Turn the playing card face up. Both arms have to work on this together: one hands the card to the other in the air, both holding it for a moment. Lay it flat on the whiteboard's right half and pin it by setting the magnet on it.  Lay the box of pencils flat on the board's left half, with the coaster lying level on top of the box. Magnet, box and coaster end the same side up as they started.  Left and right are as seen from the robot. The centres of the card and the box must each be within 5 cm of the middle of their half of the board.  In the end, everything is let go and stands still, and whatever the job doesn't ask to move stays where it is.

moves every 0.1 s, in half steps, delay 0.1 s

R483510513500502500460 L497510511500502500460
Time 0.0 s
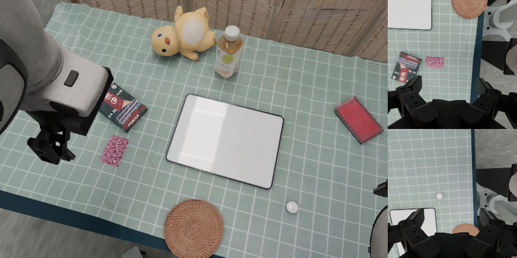C566 R570624269501600499468500405085e534538157 L450624306500600498472498404085e416538195

R463522526500504502460 L493522522500504500460
R448534540500504502464 L488534534500504500464
R449536542502504501473 L486534536500504498473
R450530539502504501483 L488530536500506498483
R448530538500504502492 L488528536500506500493
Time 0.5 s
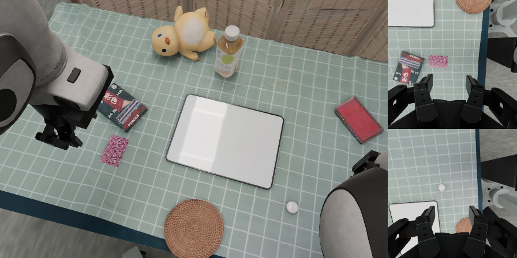C566 R560630276499600500465500406049e536536162 L448631312500600498468498405048e418535202

R448532538500506502500 L488530536500506500500
R449532542502506501500 L488532536
R469520526 L491520523
R467518527500502502500 L494520524500504500500
R461524532501504504500 L493522529500506500500
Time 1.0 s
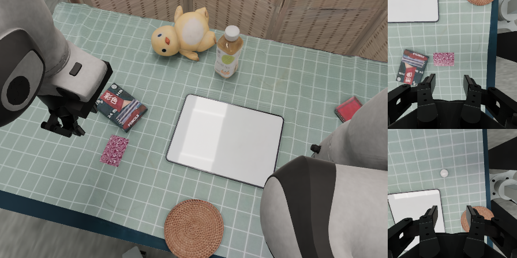C566 R548637284498600501462500408045e538533172 L446638319501600498465498406045e420532212

R443534543500504502500 L487534538500506498500
R464524528 L490524527
R467518527500504502500 L493518522500502500500
R463520532503506503500 L494520526500504500500
R445536543 L490534535500506500500
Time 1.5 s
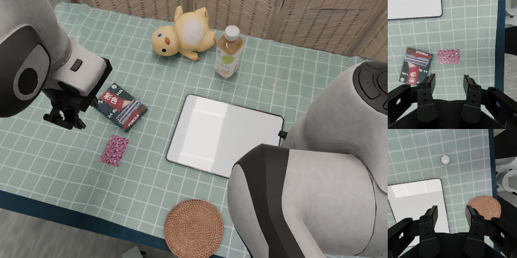C566 R538643291496600502459500409045e539531181 L444643326501600498461498408045e422531220

R464526528 L490526527
R469518526500504500500 L494518524500504498500
R463520532500506502500 L492520527
R443534543500504502500 L489534538500504498500
R464526530 L492526527
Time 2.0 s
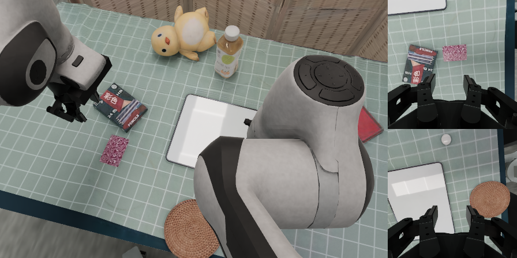C566 R526650299495600503456500410045e539531193 L441650333501600497458498409045e424530230

R472518528502504500500 L496518524501504498500
R462520530502506501500 L492520527501506498500
R442534541 L488534536
R464528530 L492526527
R472520530502504500500 L494520524500504500500
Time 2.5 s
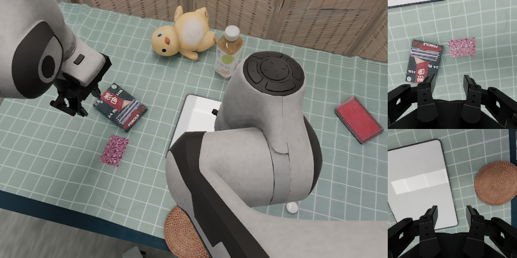C566 R515657307493600503453500412045e540532206 L439657340502600498455499411045e426531241

R463520532502506501500 L492520527500506500500
R442534541 L488534536500506498500
R464526530500502502500 L492526527
R472520530500504502500 L494520524
R462520530502506501500 L490520527500504500500
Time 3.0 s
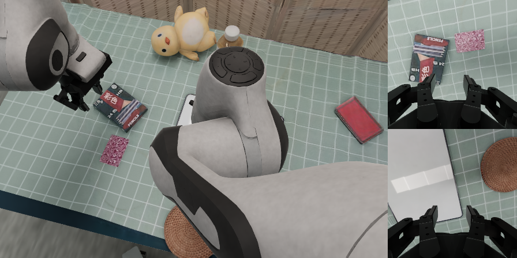C566 R506663315492600505450500413045e541536219 L437663346503600497451499413045e429534251

R442534541 L489534538500506500500
R462526530 L492526527
R472520530500504500500 L494520524500504498500
R465520533502506501500 L492520527
R442536539 L488534536500504498500
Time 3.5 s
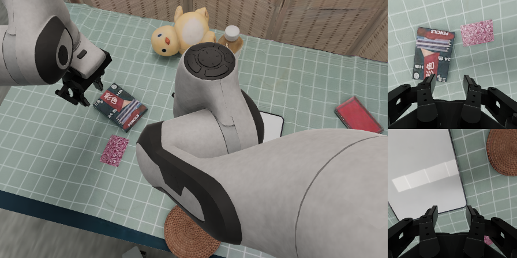C566 R496668322491599506447500415045e540540229 L435668352503600497448499415045e430537258

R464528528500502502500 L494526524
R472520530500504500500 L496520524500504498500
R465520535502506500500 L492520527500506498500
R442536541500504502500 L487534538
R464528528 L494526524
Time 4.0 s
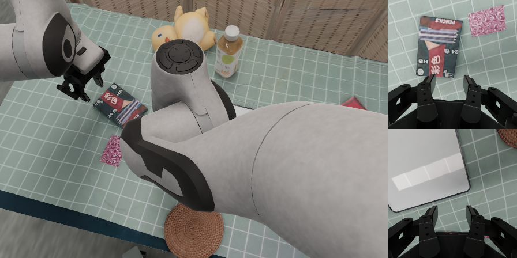C566 R484675330490599507444500417045e536547239 L432675359503600497445499417045e431541267

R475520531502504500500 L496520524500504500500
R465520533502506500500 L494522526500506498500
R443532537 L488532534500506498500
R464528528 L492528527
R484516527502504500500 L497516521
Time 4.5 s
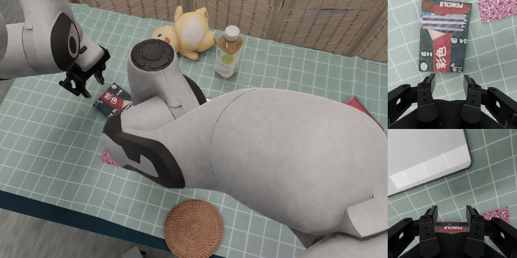C566 R472682337488599508442499419045e531556248 L430682366504600496442499419045e432547276

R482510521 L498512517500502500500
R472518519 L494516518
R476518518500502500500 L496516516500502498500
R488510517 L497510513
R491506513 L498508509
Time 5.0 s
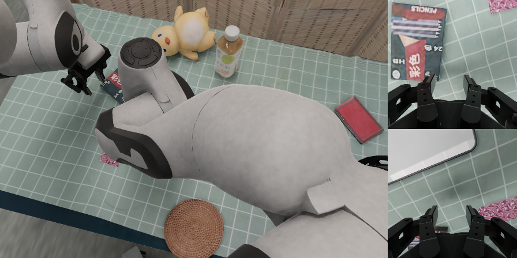C566 R467685342488599509440500420045e528562252 L429685370504600496440499420045e432550280

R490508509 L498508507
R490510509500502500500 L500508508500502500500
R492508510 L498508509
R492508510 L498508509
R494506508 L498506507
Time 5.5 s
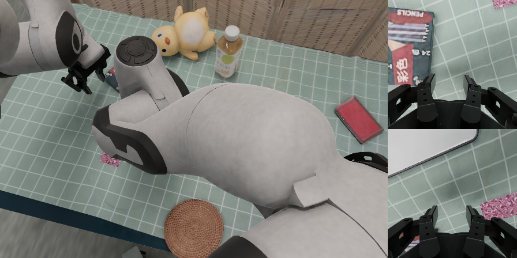C566 R465687344488599509439499421045e527564254 L428687372504600496440499420045e432551282

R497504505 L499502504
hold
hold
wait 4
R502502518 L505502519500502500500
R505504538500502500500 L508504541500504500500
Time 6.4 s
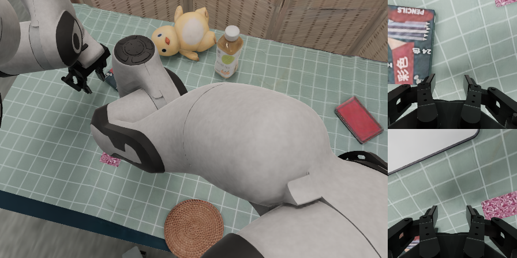C566 R464687345488599509439500421045e526566255 L428687373504600496439499420045e432553283

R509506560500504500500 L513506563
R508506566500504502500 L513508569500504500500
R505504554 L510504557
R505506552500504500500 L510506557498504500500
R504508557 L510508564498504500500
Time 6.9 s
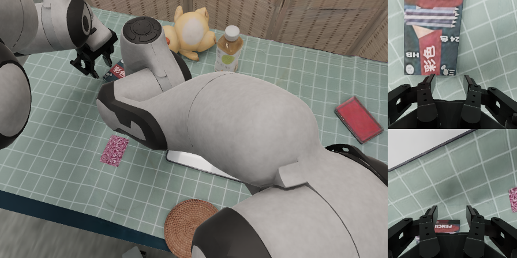C566 R467689359488599510437500423045e525575260 L431689387504600497437500422045e433561290

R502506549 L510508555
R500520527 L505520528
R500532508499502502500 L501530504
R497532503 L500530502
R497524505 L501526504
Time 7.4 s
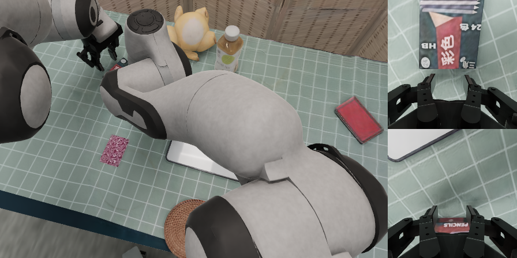C566 R467694366488599509435500424045e524584263 L433694395504600495436499424045e433569296

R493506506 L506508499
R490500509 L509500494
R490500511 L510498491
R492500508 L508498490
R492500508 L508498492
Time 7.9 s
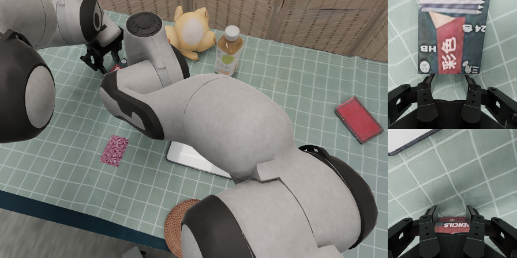C566 R465696368488599510435500424045e523587264 L434696394504600496436500424045e433570297

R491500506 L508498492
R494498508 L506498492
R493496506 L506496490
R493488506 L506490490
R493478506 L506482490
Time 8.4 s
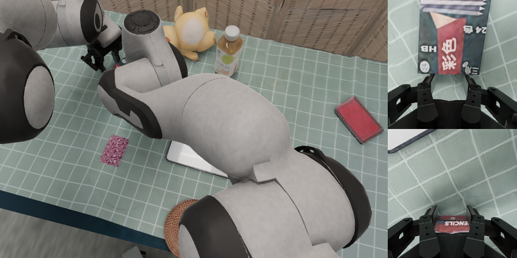C566 R465696368489599509435500424045e522588265 L435696394504600497436500423045e433569296

R495466505 L508472490
R495462503 L507466488
R495476503 L507480488
R495490503 L507496488
R495500503 L507506488
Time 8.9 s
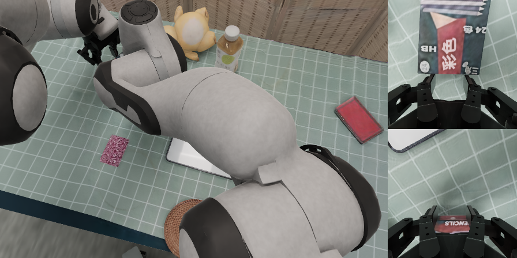C566 R465690368489599509435500424045e522585264 L435689395504600497436500423045e433566294

R493498506 L506504490
R494496508 L506500492
R494496508 L506500492
R494496508 L506500492
R494496508 L504500493
R492496508 L504500493
R492496508 L504500493
R492496508 L504500493
R494496508 L504500493
R494496508 L504500493
R494496508 L504500493
R508484498502496501500 L519488479498498500500
R522470490502492501500 L533476465498494500500
R544472477503490503500 L551478448498492500500
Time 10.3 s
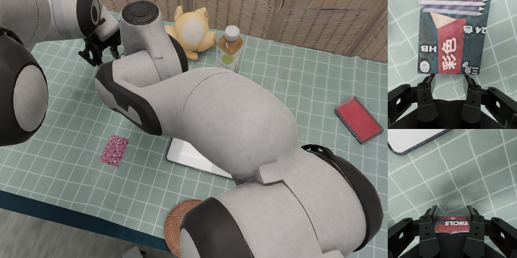C566 R467690367490599508436500423045e523583263 L436689393504600496437500422045e434565293

R551484471503488505500 L557490440500490500500
R548498470503488505500 L557504439498488500500
R546496470503488505500 L555502441500488498500
R547490472503488505500 L556498443498488499500
R550490469503486505500 L559500440500488498500
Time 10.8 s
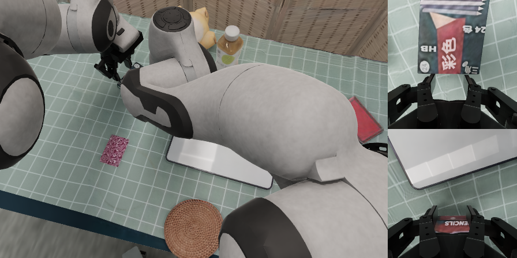C566 R482687359489599507445499416045e532571259 L449686381504600497446500416045e439557286

R527494483503492503500 L540502461500492500500
R523494484503492503500 L538500462500492500500
R528494479503490503500 L542500454498490500500
R551494467503488503500 L563498439498488500500
R531494482503492505500 L548498459500492500500
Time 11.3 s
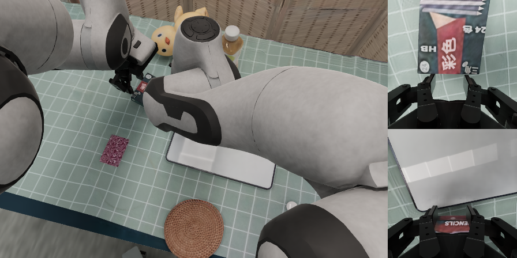C566 R495687352489599505453499412045e539564256 L459687370504600497454499411045e442552280

R519494485503492505500 L536500462500494498500
R524494482503488505500 L538502455500490498500
R550494467503488503500 L564500441500488498500
R532494480503494503500 L550496461500492500500
R518494483503492503500 L538498464500492500500
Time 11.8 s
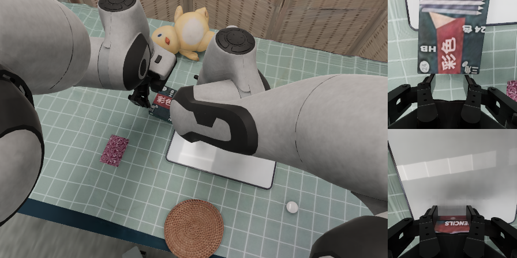C566 R509687344488599504462499408045e547557251 L472686359505600498462500407045e446548274

R522494482503488505500 L539500457500490500500
R548496468503488503500 L564498441500488500500
R530494480503494503500 L550498461500494500500
R517500484503492503500 L537506466500494500500
R515504486503490503500 L535510465500490500500
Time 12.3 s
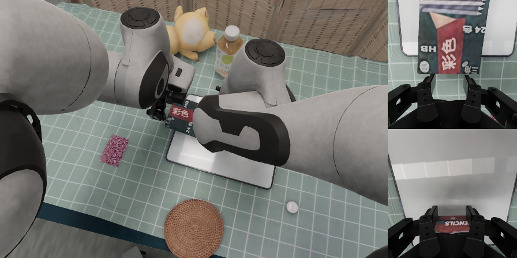C566 R518687338487599503469499405045e552554247 L480687351505600498470499405045e449546270

R532510478503490503500 L551510456501492498500
R517504487503494503500 L540504471
R493510498 L517512487500496498500
R486516501 L511522493
R494524501 L517528492
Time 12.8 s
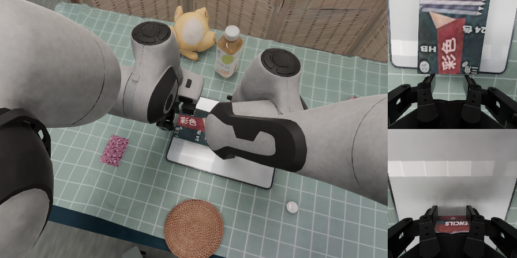C566 R524690334486599503475499403045e554553246 L485690344505600498475499403045e451546269

R495520503 L517522496
R489512507 L514514497
R487506507 L510508500
R491502506 L506504500
R497498505 L502500501
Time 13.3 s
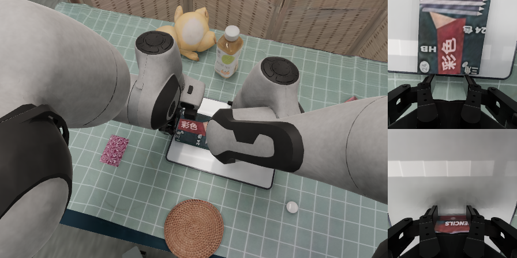C566 R525694334486599503475499403045e555555248 L486694344505600498476499403045e452548271

R502498501 L496498501
R508498500 L490500502
R508498498 L492498502
R503498497 L495498503
R497498497
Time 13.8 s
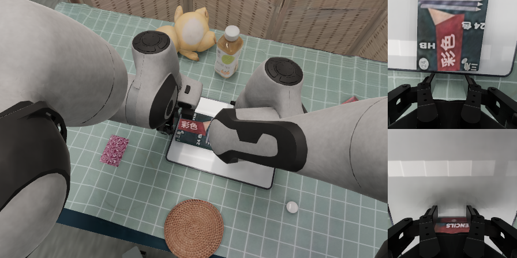C566 R526694334485599503475500403045e556555248 L485694344505600497475499403045e452548272

R495498497
hold
hold
hold
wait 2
R500474498500498500489 L500474500500500500490
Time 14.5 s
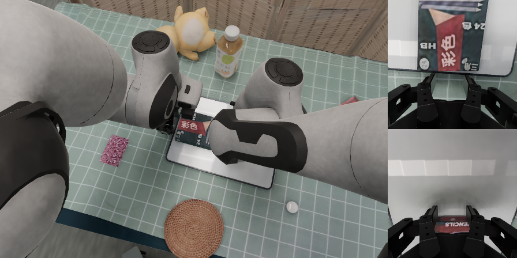C566 R526694334485599504475500403045e556554247 L485694344506600498475499403045e451548271

R501448496500500500489 L500448498500500500490
R500444467500502498493 L497446472500502502492
R496464441497504497500 L495464446
R493486430 L494486435500504502500
R494490435499504496500 L494490442
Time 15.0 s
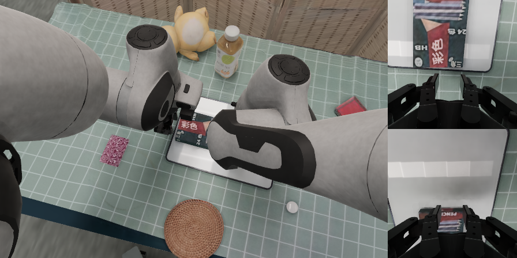C566 R525685326486599503474499404035e553547239 L485685337505600498474499404034e448542263

R496494435499504494500 L492494442500504500500
R494500425499506494500 L494502435500504500500
R492502452 L497502455
R497500453501504498500 L496500460502502500500
R497500445499504496500 L496500450500504500500
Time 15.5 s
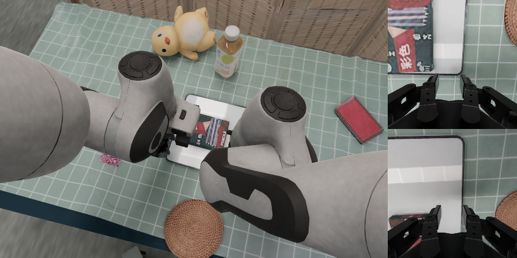C566 R524684311490599503470499405035e549540229 L483684324505600498471499404034e444537255

R493502423499504494500 L495502431500506500500
R493498448 L497500453
R493500456500504498500 L496500460502502500500
R497506447500506498500 L498504451500504502500
R494506425499504496500 L497506431
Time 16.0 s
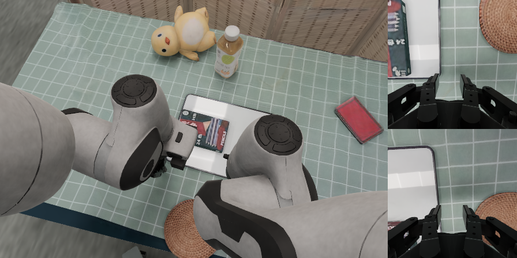C566 R523684296493600501467499406035e546537221 L481685311505600497467499406034e441535249

R493500448 L499502455
R493500454499504496500 L496502460502502500500
R495506448499506496500 L496506451500504500500
R494510427499504494500 L496508433500506500500
R494502450 L499504453
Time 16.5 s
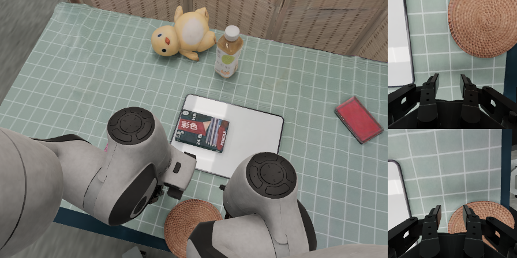C566 R522686280497600500464499407035e542534214 L480686296504600497463499407034e439533243

R493500465500504498500 L501502469
R495504470 L499504471500502500500
R495506464500502498500 L500504467
R495502472 L500502473
R497500478500502498500 L501500481
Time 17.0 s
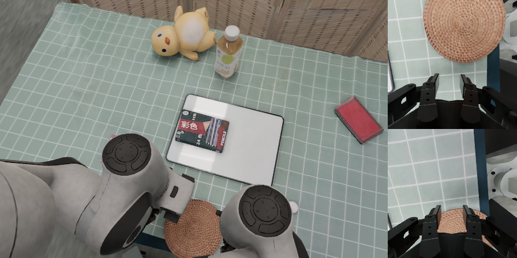C566 R521687270499600500462500408035e539532207 L479687287504600497462499408034e437532239

R496500484 L500502484500502498500
R497500486 L502502485
R497500486 L501502487
R497502486500502498500 L501500487
R497502486 L501500485
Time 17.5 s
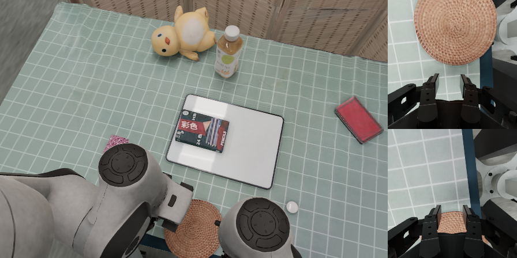C566 R521688265500600500461500408035e537532205 L479688284505600497461499408034e437532238

R496500493 L501500489
L503500495
hold
hold
hold
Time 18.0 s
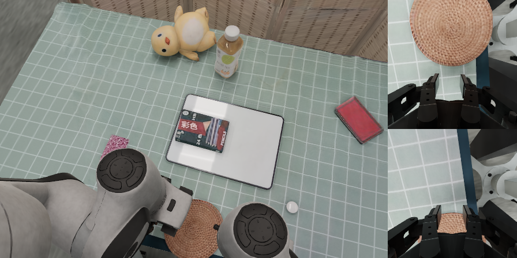C566 R521688264500600500460500408035e537532204 L479688282505600497461500408034e437531237

hold
hold
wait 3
R500516498 L502516500
R500528498 L501526498
R500526500 L502526500
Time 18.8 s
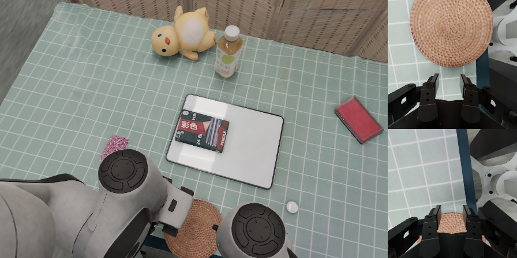C566 R520689264501600499460500408035e538532205 L479689281505600497461499408034e438532238

R501520504 L500518502
R499512504 L503514503
R496516501 L500516500
R498516500 L502514500
R499512502 L500510502
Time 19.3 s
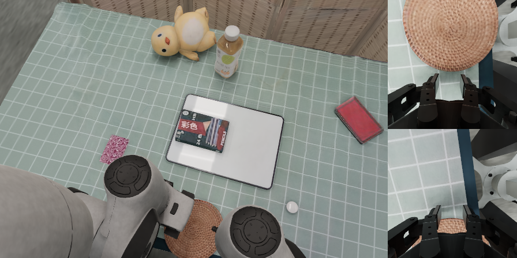C566 R520694264500600499460500408035e542534215 L480694281505600497461499408034e445534243

R498508500 L499508502
R498506500 L499508502
R499504502 L499506504
R498506500 L499506502
R498506500 L499506502
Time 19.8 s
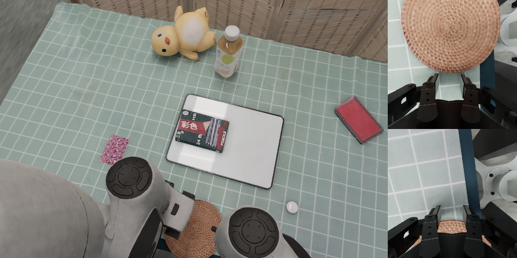C566 R520696264501600500460500408035e543535218 L480696281505600497461499408034e447535244

R500506500 L499506502
R498506500 L499504502
R498506500 L499506502
R498506500 L499506502
R498506500 L499506502
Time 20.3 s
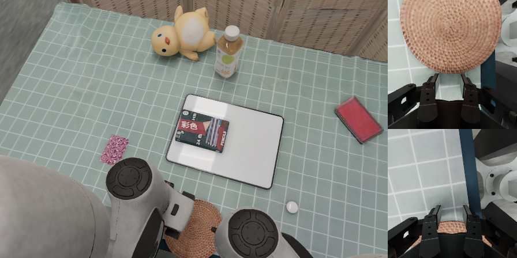C566 R520696264501600500460501408035e543536219 L480696281506600497461500408034e448535245

R498506500 L499506502
R498506500 L499506502
R498506500 L499506502
R498506500 L499506502
R498506500 L499506502
R498506500 L499506502
R498506500 L499506502
R498506500 L499506502
R498506500 L499506502
R498506500 L499506502
R498506500 L499506502
R498500500 L499500502
R498494500 L499494502
R492496502 L502494500
R488498503 L505496497
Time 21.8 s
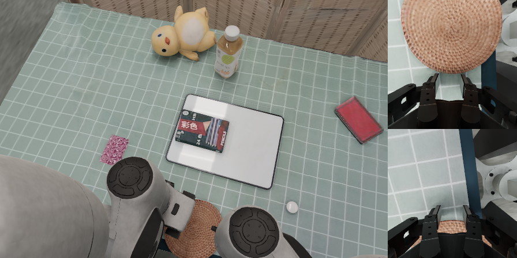C566 R520696264500600500460500408035e543536219 L480696282505600497461500408034e448535245

R490500500 L505500495
R497502503
L502502500
R496504501 L502504500
R492502502 L506504499
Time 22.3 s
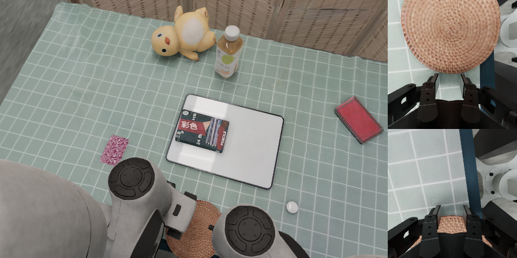C566 R519696265501600500460500408035e542536219 L481696281505600497461500408034e447535244

R488502503 L510502498
R489500505 L510498498
R489498505 L508498498
R488490503 L508488498
R488482503 L508480498
